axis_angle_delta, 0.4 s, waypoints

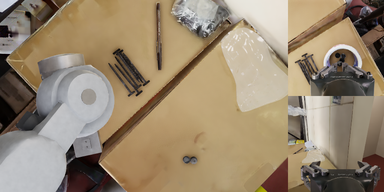R 420 -342 180, 93 26 -28, 27 -96 1, 102. L 573 219 19, 0 0 -100, -22 98 0, 14. Camera 593 151 720, -3 -7 -100, 2 -100 7

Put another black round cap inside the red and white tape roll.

left position: 0.2 0.0 0.2; rotation: 0.05 -0.29 0.96 0.6; gripper: 2.7
